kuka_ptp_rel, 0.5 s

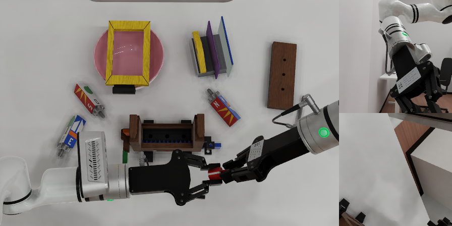R joints 42 79 -124 -61 -57 -83 -45, 269 -93 225, -28 75 -60, -70 27 66, 19. L joints -27 -109 139 42 18 67 315, 266 -66 207, 9 -100 -4, -99 -9 6, 19. Camera 165 5 950, 27 0 -96, 0 -100 0

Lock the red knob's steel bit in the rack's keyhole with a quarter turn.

R: PTP_REL {A1 0.35, A2 -0.70, A3 0.44, A4 1.03, A5 0.46, A6 -1.39, A7 -0.53}
R: GRIP(19.5)
L: PTP_REL {A1 0.13, A2 0.12, A3 0.09, A4 0.21, A5 -0.09, A6 0.01, A7 0.04}
L: GRIP(0.0)
